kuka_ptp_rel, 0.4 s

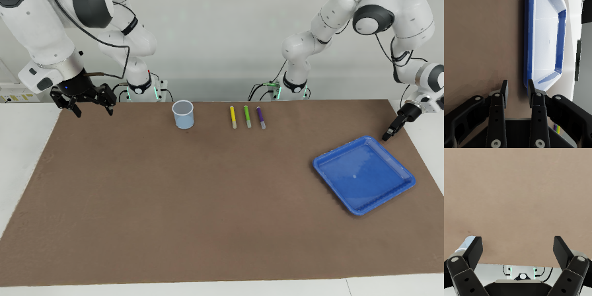R joints -3 0 5 -92 1 88 1, 535 -370 331, -7 2 -100, 4 -100 -2, 88. L joints 19 27 40 -119 -67 88 66, 407 713 32, 54 -68 -50, 21 -46 86, 31. Camera 1051 -32 875, -58 3 -81, 4 100 2

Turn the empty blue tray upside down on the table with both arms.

L: PTP_REL {A1 0.12, A2 0.00, A3 -0.13, A4 0.06, A5 0.04, A6 0.01, A7 -0.09}
L: GRIP(31.1)
